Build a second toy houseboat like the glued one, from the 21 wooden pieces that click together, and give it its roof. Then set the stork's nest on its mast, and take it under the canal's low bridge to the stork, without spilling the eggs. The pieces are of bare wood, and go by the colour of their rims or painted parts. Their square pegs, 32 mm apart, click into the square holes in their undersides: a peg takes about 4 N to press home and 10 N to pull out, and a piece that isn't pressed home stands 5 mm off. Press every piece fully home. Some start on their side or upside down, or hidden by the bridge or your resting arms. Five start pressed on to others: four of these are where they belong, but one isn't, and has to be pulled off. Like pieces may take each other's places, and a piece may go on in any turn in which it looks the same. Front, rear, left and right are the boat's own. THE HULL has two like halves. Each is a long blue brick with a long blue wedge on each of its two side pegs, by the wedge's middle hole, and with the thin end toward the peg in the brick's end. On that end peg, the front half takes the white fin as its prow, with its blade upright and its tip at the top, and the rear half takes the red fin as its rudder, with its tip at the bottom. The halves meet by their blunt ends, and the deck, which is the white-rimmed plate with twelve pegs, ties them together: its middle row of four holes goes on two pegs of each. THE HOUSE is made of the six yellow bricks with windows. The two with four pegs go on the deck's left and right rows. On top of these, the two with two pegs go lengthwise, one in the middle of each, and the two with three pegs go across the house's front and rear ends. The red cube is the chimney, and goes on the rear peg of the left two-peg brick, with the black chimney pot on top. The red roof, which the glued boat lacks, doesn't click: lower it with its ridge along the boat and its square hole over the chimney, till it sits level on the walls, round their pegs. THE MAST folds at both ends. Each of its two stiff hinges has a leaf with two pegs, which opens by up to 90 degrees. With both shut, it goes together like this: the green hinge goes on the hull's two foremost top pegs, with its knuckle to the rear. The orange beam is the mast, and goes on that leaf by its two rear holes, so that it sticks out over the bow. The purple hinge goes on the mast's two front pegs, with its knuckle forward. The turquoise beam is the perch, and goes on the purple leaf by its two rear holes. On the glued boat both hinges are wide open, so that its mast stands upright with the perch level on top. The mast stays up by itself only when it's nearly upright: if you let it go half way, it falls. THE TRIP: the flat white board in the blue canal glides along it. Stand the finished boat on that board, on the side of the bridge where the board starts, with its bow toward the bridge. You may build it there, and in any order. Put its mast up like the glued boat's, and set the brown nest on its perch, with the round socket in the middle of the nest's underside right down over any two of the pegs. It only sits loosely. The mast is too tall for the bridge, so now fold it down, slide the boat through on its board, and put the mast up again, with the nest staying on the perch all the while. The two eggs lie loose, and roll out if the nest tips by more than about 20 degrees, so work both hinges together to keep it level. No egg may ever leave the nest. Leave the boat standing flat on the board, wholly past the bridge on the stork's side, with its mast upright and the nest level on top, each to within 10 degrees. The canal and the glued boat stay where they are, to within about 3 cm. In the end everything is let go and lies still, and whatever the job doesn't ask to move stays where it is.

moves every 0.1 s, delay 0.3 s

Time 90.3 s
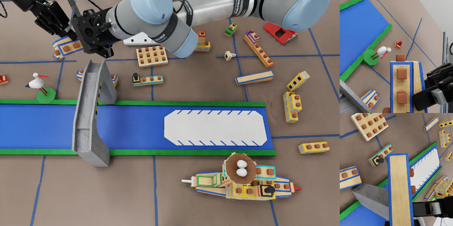C564 R436628368561573469567432470043 L444629368432568528461435565014

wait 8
R497496502
R493491504
R482484512501500501500
R473477519502500502500
R467496530505502506500
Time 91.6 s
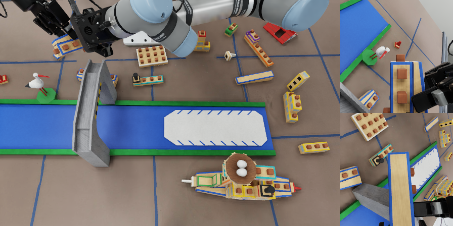C564 R436628368560574469567432470051 L444629369432568528461435565014

R465516540507504510500
R463543551511506516500
R461564560514508520500
R458578567516509523500
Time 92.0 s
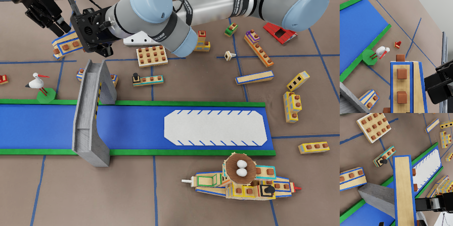C564 R429625373558576471569435468051 L444629369432568528461435565014

R456586572517510524500
R455589574517510525500
R454591576517510525500
R454591575517510525500
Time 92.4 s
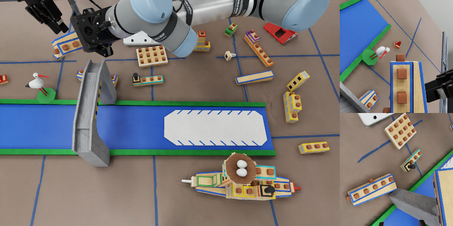C564 R420641387542588477576452456051 L444629369432568528461435565014

R454591574517510525500
R459582567515509523500
R463573560513508521500
R473556547510506516500
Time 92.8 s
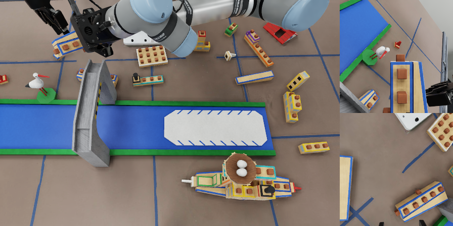C564 R409663405522597488579475444051 L444629369432568528461435565014

R480542536508505512500
R487527523505503508500
R493516514503502504500
R496508508502501502500
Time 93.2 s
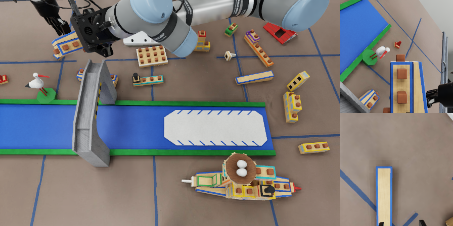C564 R401678417506600496578493438051 L444629369432568528461435565014

R499504504
R500502502
hold
hold
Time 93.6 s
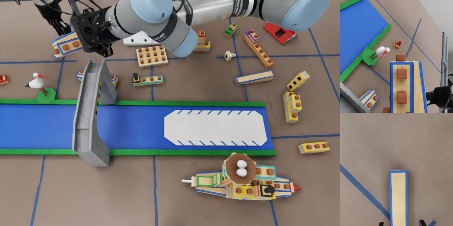C564 R398683421501600499577498436051 L444629369432568528461435565014

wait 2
R503505503500500500506
R505510506500500500506
R510521512500500500506
R514531517500500500506
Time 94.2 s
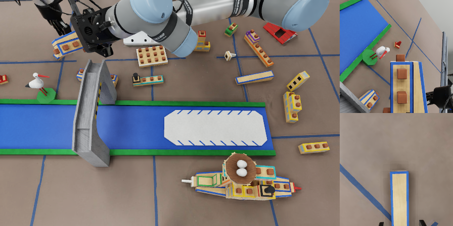C564 R398683421501600500577499436051 L444629369432568528461435565014

R513537515
R510540512
R507534508
R504528504
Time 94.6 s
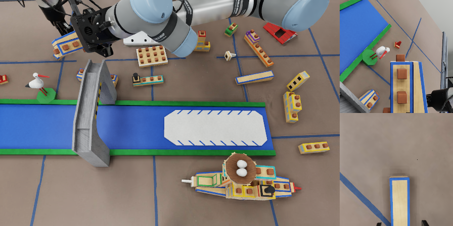C564 R400688424501600500577499436057 L444629369432568528461435565014

R503519502
R501511501
R501506501
R500503501
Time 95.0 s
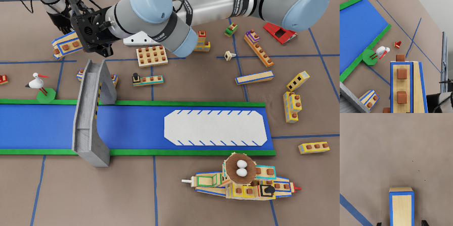C564 R402696426501600500577499436057 L444629369432568528461435565014

hold
hold
hold
hold
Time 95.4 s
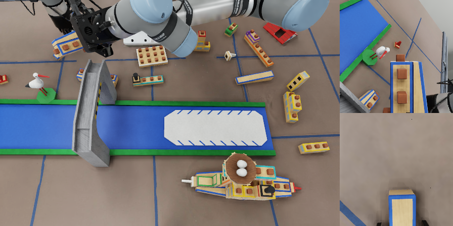C564 R402698426501600500577499436057 L444629369432568528461435565014

R500500500500500500460
R500500500500500500460
R500500500500500500460
hold
R500500500500500500460
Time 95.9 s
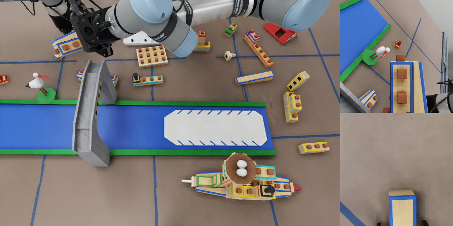C564 R402698426501600500577499436057 L444629369432568528461435565014

R500500500500500500468
R500500500500500500468
R500500500500500500468
R500495500
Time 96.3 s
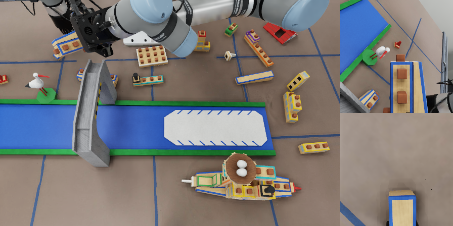C564 R402698426501600500577499436032 L444629369432568528461435565014

R500491500
R500480500
R499470500
R499469500
R499471500
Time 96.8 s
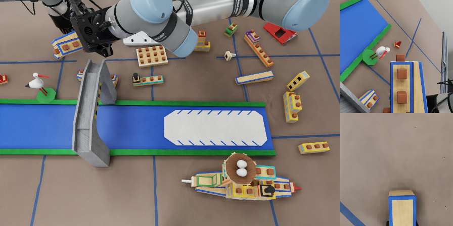C564 R403698426502600500577499436032 L444629369432568528461435565014

R499479499
R499486499
R499492499
R499496500
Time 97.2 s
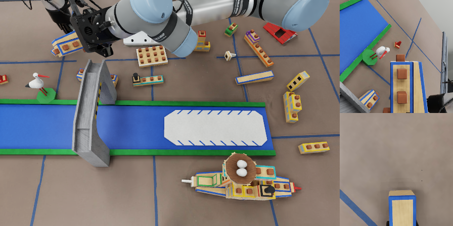C564 R403690426502600500577499436032 L444629369432568528461435565014

R499498500
hold
hold
hold
